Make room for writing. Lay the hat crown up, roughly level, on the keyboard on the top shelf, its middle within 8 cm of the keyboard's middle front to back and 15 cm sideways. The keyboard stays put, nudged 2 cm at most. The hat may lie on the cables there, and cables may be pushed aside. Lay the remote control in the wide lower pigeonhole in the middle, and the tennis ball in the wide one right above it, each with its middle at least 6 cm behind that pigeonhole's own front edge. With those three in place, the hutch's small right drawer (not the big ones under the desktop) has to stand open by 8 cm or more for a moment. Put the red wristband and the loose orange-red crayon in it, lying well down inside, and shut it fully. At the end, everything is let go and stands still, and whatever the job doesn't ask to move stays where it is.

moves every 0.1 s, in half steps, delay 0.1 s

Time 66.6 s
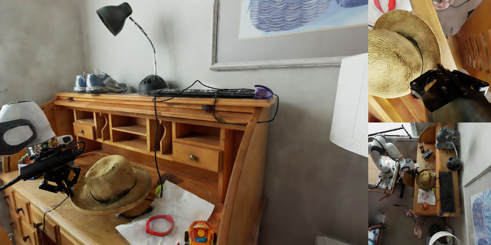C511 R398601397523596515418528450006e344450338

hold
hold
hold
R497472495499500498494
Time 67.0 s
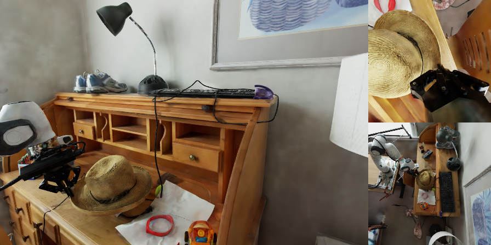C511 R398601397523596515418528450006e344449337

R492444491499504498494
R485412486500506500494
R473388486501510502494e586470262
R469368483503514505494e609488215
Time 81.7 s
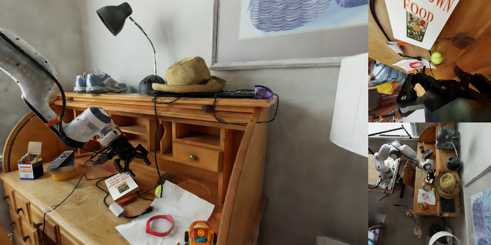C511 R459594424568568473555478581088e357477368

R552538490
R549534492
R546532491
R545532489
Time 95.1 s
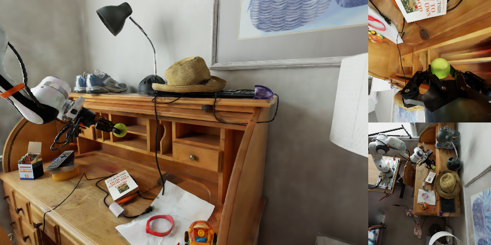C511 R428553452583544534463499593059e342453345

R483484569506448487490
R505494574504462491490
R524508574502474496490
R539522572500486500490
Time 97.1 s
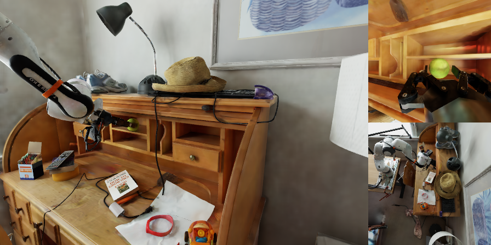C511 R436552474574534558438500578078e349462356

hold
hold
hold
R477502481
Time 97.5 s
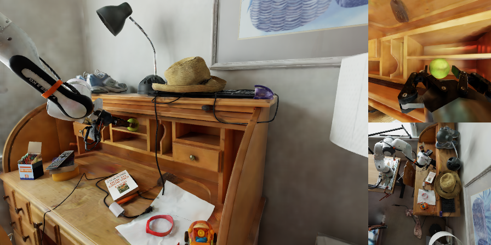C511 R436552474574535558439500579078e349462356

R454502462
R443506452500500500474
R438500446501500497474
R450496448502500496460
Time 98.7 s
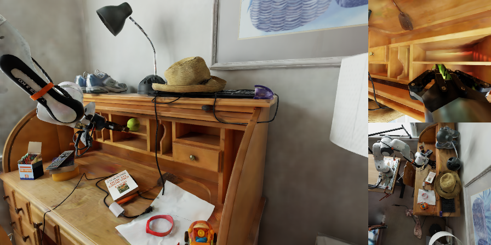C511 R432555468575536556440500580016e349459353

R531500540
R525504538
R517504529e523518514
R514504524e522514510
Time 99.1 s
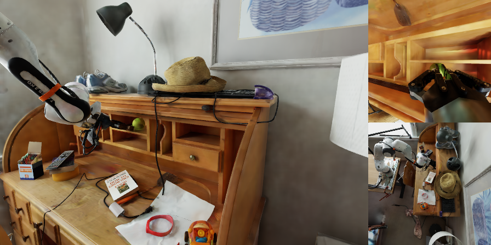C511 R436555472575534557440500580016e351462355

R514502520
R516500519
R514500520
R513500522
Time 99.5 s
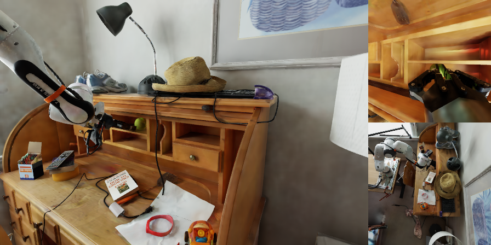C511 R438555474575534557439500580016e353463356

R510502520
R506502515
R503504510
R501502506
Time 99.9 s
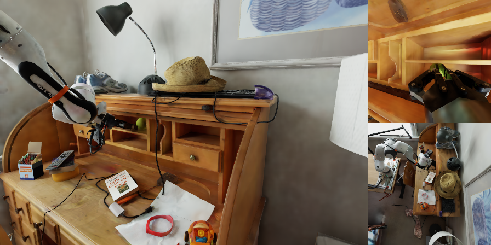C511 R439555476575534557439500579016e354465357

R500502504
hold
hold
hold
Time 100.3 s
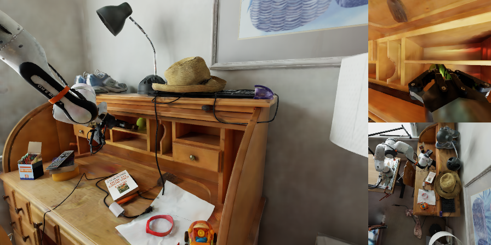C511 R439556476575534557439500579016e354465358

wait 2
R478496478495500508500
R456492458491502512500
R439486436487504517500
R441480433489504516500
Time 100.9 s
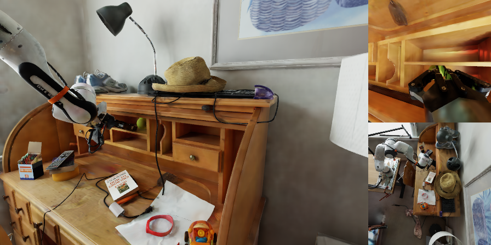C511 R437557476573538557439500579016e354464357

R431476420487504517500
R426478411485504518500
R420480401484506519500
R433484412486506515500
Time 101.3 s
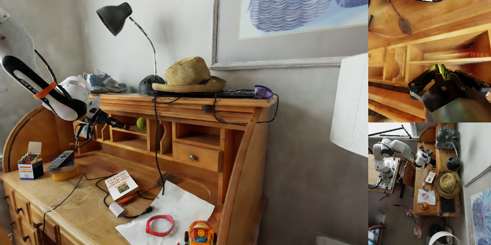C511 R429555469569549553439499579016e352459350

R438490409481504523510
R442500407475504532510
R452506408467502538519
R458510414467502538510
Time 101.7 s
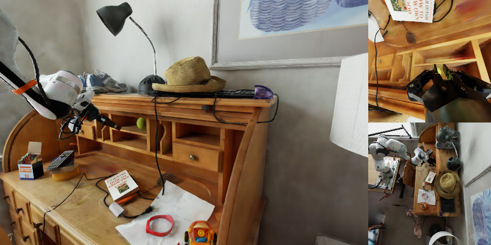C511 R420553460561564546440499580028e349453342

R468510426474500530509
R466518424473498533512
R463522422469498537511
R460526417465498542522
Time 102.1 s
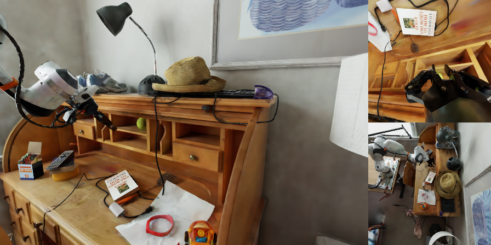C511 R418553455551577539440499580041e348450337

R457526412459498545514
R448526412458496546522
R442526416458494546515
R430522437462482537512
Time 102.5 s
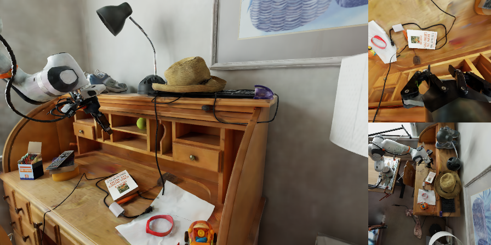C511 R414556447532591527439498579066e348449334

R418522456468470528500
R405522473476458519500
R396524483479452512500
R396522485484448508500
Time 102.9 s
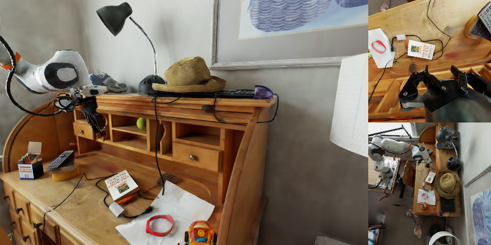C511 R404558446516597519424500565074e347449334

R396522485485448506500
R395524484487446505500
R395524481487446505500
R394524479487446505500
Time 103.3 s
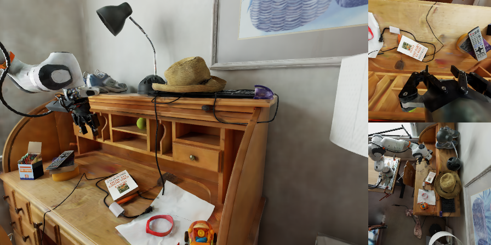C511 R391560449510597520409501541074e346449335

R394524482487446505500
R394524482488446503500
R394524482488446503500
R392528483486452504500
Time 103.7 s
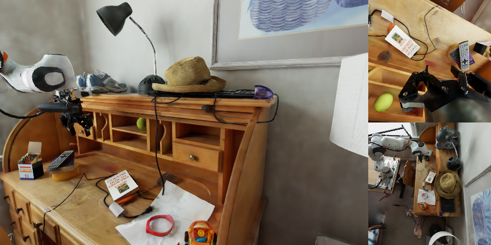C511 R379561452505598521401502517074e344449335

R390534484484458505500
R396536483483466503500
R397544484481476504500
R398548486479484503500
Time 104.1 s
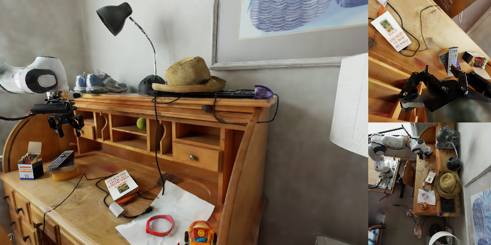C511 R364564454501598519400502493074e342449337

R401550490478488502500
R424542490481492500500
R438556493483498499500
R448570491482500497500
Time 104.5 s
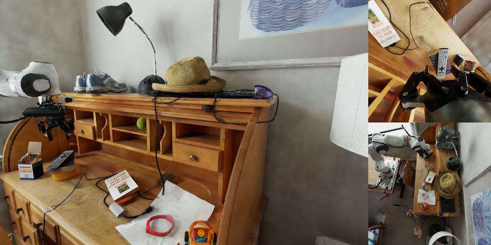C511 R352569456498599515401500485074e342451341

R451582492482502497500
R458574492485504498500
R469572495488504496500
R481566495491506496500
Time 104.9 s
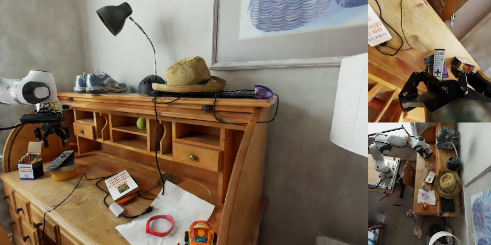C511 R345578457497599511402499483074e342454347

R487562494492506495500
R489556490492506495500
R491548489492506495500
R490542487492506495500
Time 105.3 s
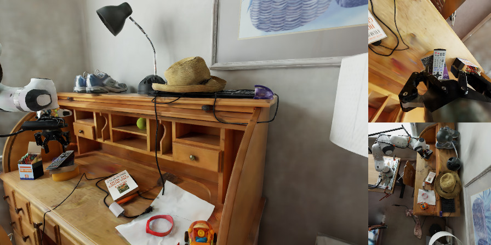C511 R344585458497599510402499482074e343457352

R490536487493506497500
R492532486492506495500
R491532485492506495500
R491532485492506495500
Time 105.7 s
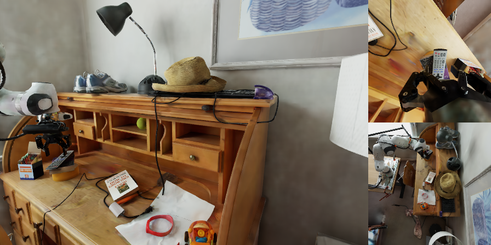C511 R344589459497599510402499482074e344459354

R492528484492506495500
R494524482492506495500
R494518482492506495500
R496514481492506495500
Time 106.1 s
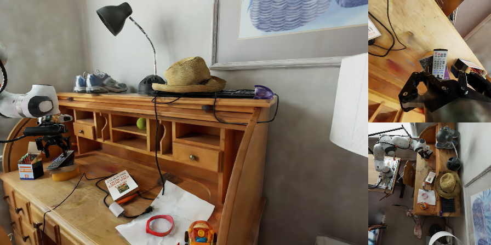C511 R343591460497599510402499482074e344460355

R496512481492506495500
R495512480492506495500
R495512480492506495500
R498508480493504497500
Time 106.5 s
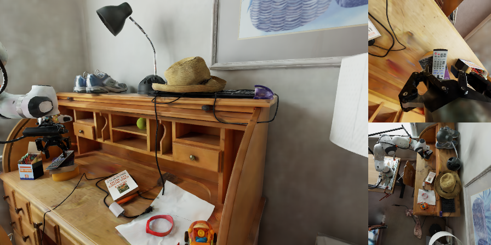C511 R343592459498600509401500483074e344461356

R500504484
R503500489
R504498491
R503496493
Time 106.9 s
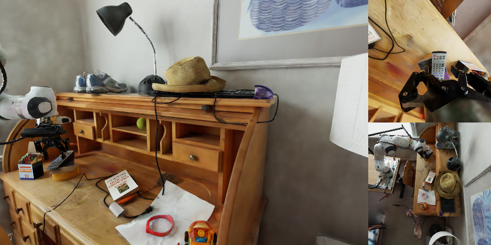C511 R343593458499600507401500484074e343461356

R500496496
R500496496
R500496496
R500496496
R500496496
R499496498
hold
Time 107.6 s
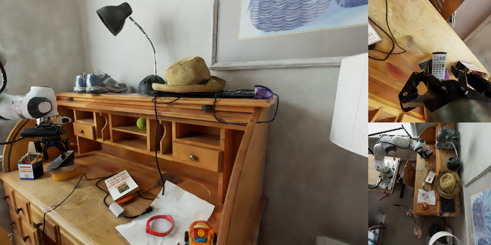C511 R343593457499600506401500484074e343461356

hold
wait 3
R499512498
R498522497
R498530497500496500500
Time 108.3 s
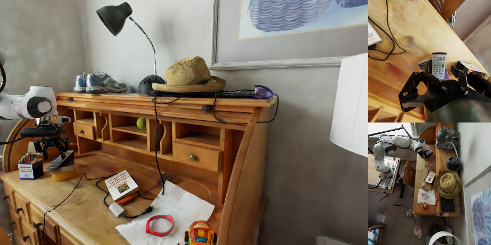C511 R343593457499600506401500484074e343460356

R498534501
R499534505
R499530510
R498528513
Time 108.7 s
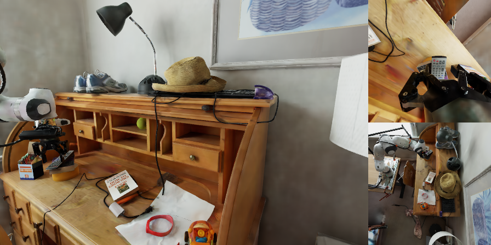C511 R342596454500600505402501483074e343461356

R500528512
R500530512505498501500
R500530512
R501526513
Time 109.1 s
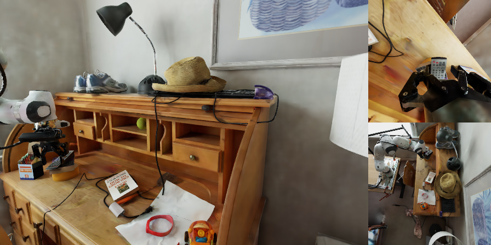C511 R342598454500600505402501482074e344462357

R503522512
R504516514
R504514514
R504512514
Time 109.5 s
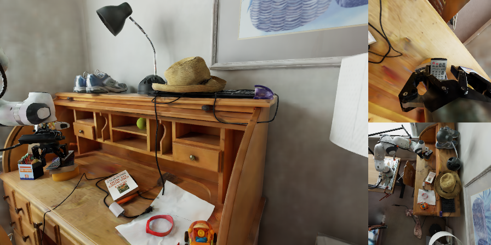C511 R342599454500600505402501481074e344462358

R504512514
R504512511503500501460
R503510510501500502460
R502506508501500502460
